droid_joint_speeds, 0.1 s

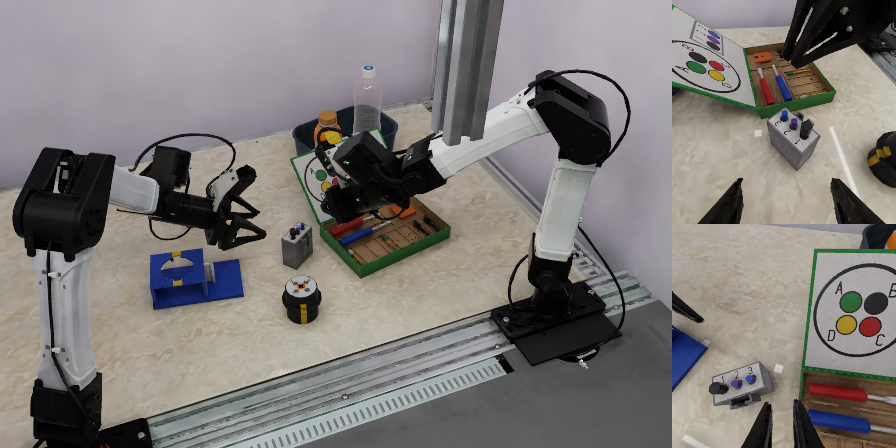R joints 56 89 51 -6 24 27, 290 -98 120, 71 32 -63, 35 -93 -9, 17. L joints -32 113 68 -3 53 41, 315 38 100, -9 -89 -45, -100 9 1, 60. Camera -643 245 909, 72 -27 -64, -36 -93 -1

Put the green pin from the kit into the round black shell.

[-0.30, 0.15, 0.49, -0.96, -0.39, 0.03, 0.83, 0.00, 0.00, 0.00, 0.00, 0.00, 0.00, 0.36]
